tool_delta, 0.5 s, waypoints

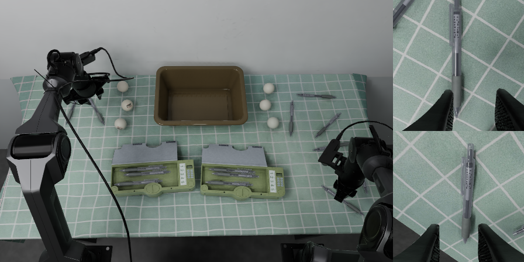R 431 784 187, 21 96 -21, 63 3 77, 28. L -324 777 480, -7 98 16, 83 -3 56, 29. Camera 871, 1 91 43, 100 -1 0

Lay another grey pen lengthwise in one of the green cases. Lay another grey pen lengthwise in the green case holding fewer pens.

R495507500499499501501 L509494497501501503501
